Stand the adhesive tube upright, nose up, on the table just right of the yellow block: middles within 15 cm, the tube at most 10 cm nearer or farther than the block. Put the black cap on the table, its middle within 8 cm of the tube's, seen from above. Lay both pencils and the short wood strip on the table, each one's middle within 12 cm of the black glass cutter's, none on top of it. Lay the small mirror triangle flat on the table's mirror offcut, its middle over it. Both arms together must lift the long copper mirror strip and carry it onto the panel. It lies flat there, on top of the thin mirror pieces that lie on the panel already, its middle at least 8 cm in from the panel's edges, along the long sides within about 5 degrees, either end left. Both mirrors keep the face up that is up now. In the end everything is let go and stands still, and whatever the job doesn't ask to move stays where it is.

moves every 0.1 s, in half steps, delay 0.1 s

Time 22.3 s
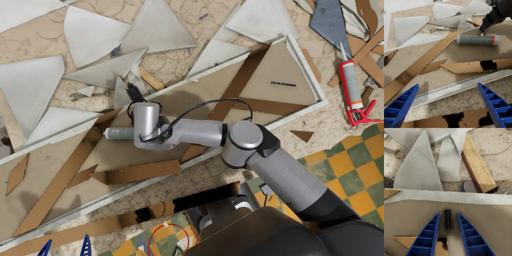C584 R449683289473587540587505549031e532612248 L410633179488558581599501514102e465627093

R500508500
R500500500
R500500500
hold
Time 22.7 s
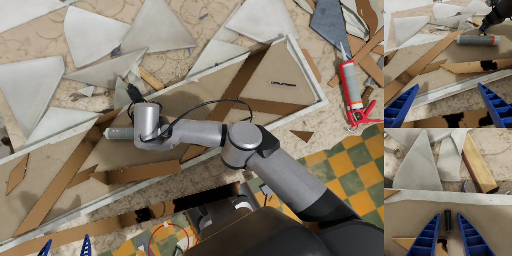C584 R449683289473587541587504549031e531612248 L410633179488558581599501514102e465627093

hold
R498500499500500500470
R498500499500500500470
R501500498500500500484
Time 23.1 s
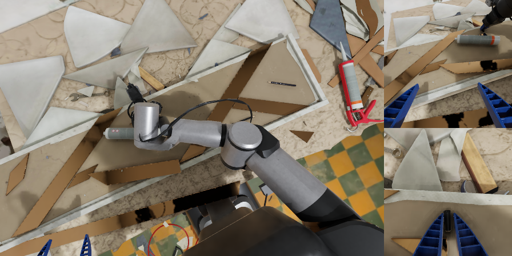C584 R449683289473587541587504549014e531612248 L410633179488558581599501514102e465627093

R500500500500500500490
R502502501500500500490
R502502501500500500490
hold
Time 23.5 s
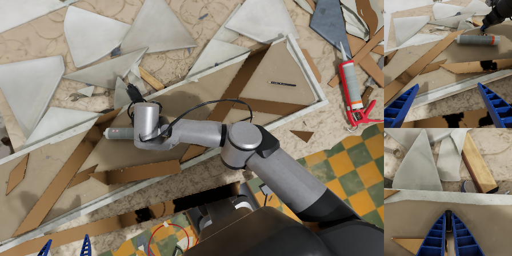C584 R449683289473587541587504549011e531612248 L410633179488558581599501514102e465627093

hold
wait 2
R502482501
R503466502502500501490
R527460521503498502490
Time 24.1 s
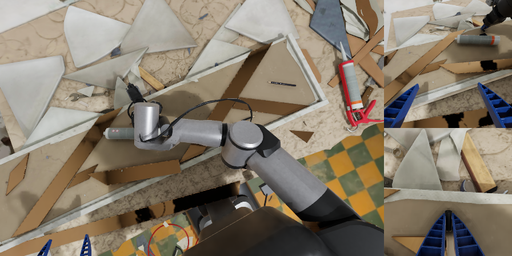C584 R450682289473587541587504549011e533612250 L410633179488558581599501514102e465627093

R552466538506496502490
R574484555507498500490
R574496558
R568502571504498501490
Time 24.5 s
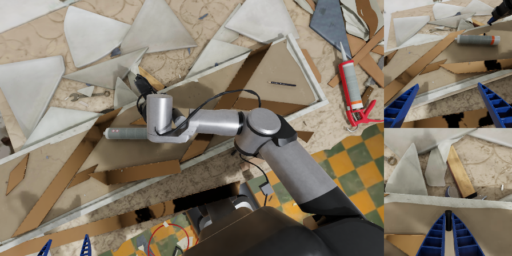C584 R460676297472585543586503551011e544613258 L410633179488558581599501514102e465627093

R559500577504498501490e554520517
R549500584506500502490e538516509
R541504584503500502490
R539504592504500501490
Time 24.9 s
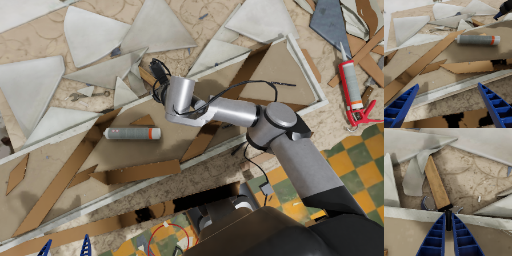C584 R471677313470584546585501553011e554616262 L410633179488558581599501514102e465627093

R536502595
R528512583504502501490
R525522570
R516548537
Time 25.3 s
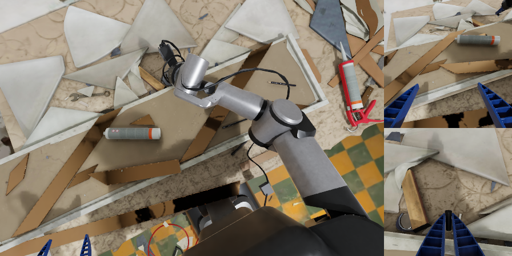C584 R477679330469582548584500554011e554614263 L410633179488558581599501514102e465627093

R504562515
R500568500
R504564498
R503546499
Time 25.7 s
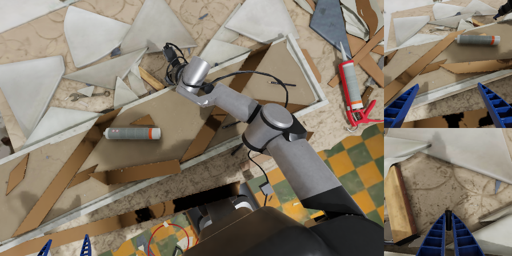C584 R478690334469582549585500553011e550615260 L410633179488558581599501514102e465627093

R503530499
R498518499e490504490
R498516499
R498510499
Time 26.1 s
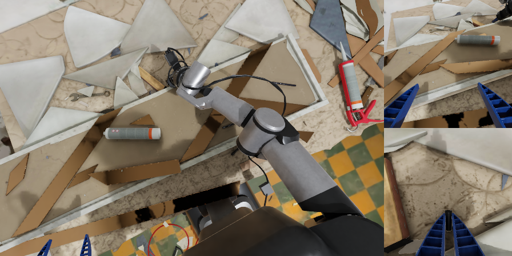C584 R479697334470582549585500553011e546616258 L410633179488558581599501514102e465627093

hold
R496498499502498501514
R496496499502498501511
R499498502500500500508
